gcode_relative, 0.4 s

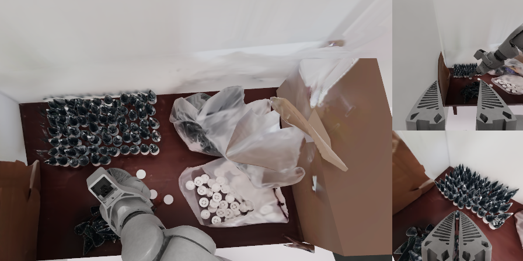R 575 179 47, 43 38 -82, 67 -74 0, 10. L 333 274 214, 92 4 -38, 3 -100 -3, 119. Camera 513 3 842, 21 -4 -98, -3 -100 3

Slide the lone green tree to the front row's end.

T1 G91 G1 X12.4 Y-7.9 Z-0.1 A0.0 B0.2 C0.0 S6.3
T2 G91 G1 X0.0 Y0.0 Z0.0 A0.0 B0.0 C0.0 S118.9
